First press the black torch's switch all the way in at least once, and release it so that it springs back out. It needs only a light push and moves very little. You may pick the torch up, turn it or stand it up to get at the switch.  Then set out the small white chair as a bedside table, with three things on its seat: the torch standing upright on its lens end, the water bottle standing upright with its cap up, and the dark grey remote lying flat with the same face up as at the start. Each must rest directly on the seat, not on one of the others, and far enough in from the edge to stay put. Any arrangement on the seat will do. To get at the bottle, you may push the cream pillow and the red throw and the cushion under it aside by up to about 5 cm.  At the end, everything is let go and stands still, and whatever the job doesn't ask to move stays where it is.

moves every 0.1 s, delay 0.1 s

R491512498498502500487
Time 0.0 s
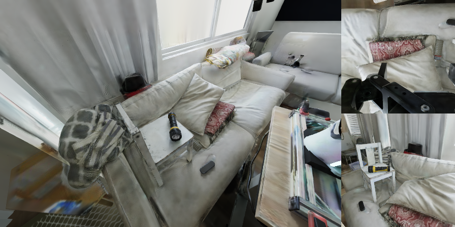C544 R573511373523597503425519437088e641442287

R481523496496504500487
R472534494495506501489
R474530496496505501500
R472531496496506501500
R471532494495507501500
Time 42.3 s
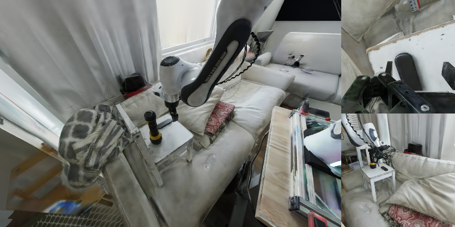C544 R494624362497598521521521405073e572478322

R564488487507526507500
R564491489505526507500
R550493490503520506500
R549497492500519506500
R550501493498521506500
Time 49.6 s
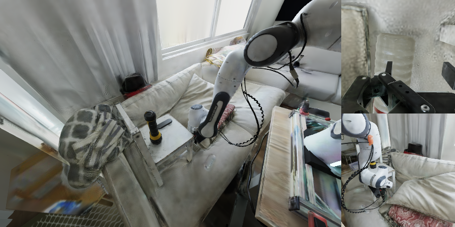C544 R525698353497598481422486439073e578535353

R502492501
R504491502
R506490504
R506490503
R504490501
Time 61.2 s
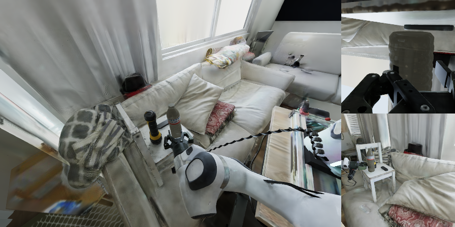C544 R493623336479519596402501479056e581528232

R510508516503504500490
R510506516503504500490
R511506516503504500490
R511507516503504500490
R511507516503504500490
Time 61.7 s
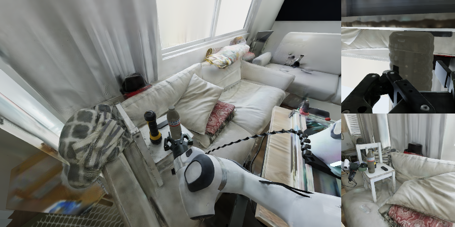C544 R493625336479519596402501479056e580529233

R511506516503504500490e487498512
R511503517503504500490e488497511
R511502516503504500490
R512502516502504500490
R512502516502504499490
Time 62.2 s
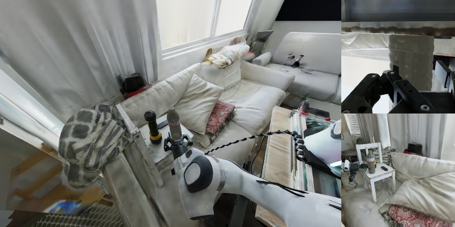C544 R493626336480518596402501479056e579530234

R512502515502504499490
R511502513501503499490
R508502509
R505501503
R504501499
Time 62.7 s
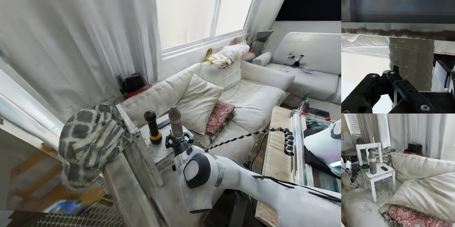C544 R495627341482515597402502481056e577530236

R503501496
R502501496
R502501497
R502501498
R502501499
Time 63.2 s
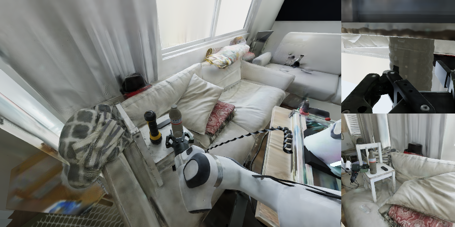C544 R496627340483516597402501482056e577529236

hold
hold
hold
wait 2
R500500501501499500532
R499498502501499500532
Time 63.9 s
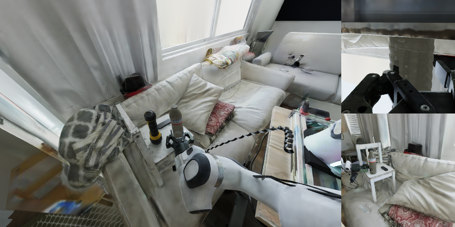C544 R496627340483516597402502482056e577528235

R501493488501499500532
R502484475502499501524
R502477465502500501516
R503476468502501501507
R506460467503502501500
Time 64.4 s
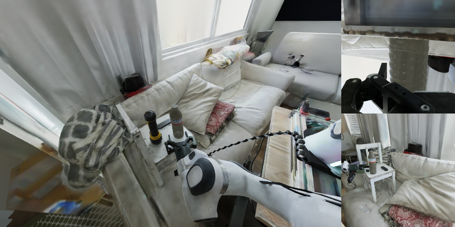C544 R497626332480518596402502479088e580525233

R508445468503503501500
R507451478502503501500
R505461487502503500500
R504475498502503500500
R502483505503503500500
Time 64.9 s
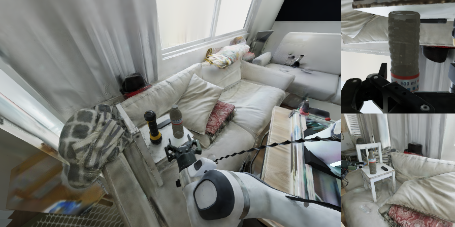C544 R499616322480518596402501479088e585516228

R500486507503503500500
R498487505503502501500
R497489503503502501500
R497492501
R498496499
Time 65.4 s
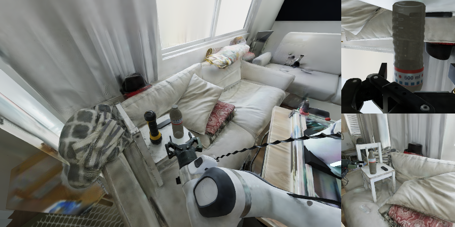C544 R499613324482516597402502482088e586515228

R497499497
R498500497
R498501498
hold
hold
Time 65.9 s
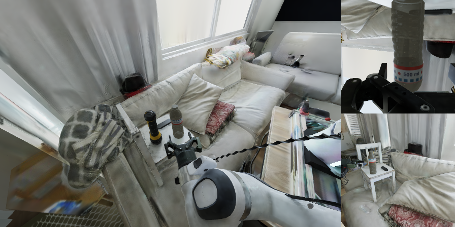C544 R499612323483516597402501482088e586515228

hold
hold
hold
hold
hold
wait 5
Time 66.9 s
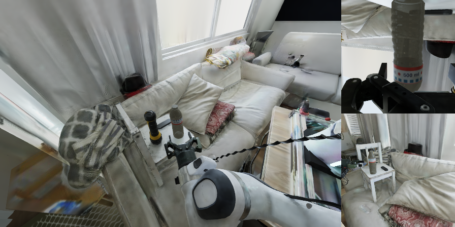C544 R499612324482515597402502482088e586516228

hold
hold
hold
hold
hold
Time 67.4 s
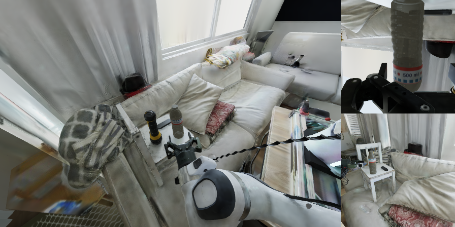C544 R499612324482515597402502482088e586516228

hold
hold
hold
hold
hold
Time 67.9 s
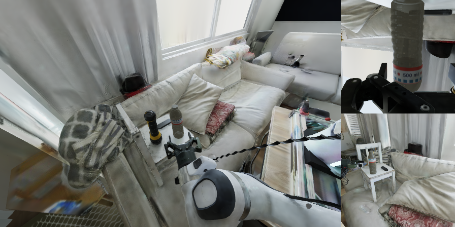C544 R499612324482515597402502482088e586516228

hold
hold
hold
hold
hold
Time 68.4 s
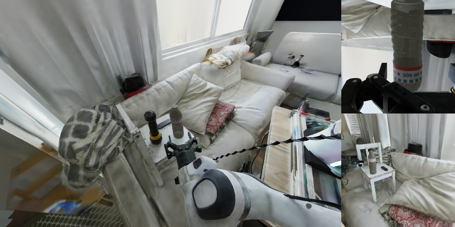C544 R499612324482515597402502482088e586516228

done
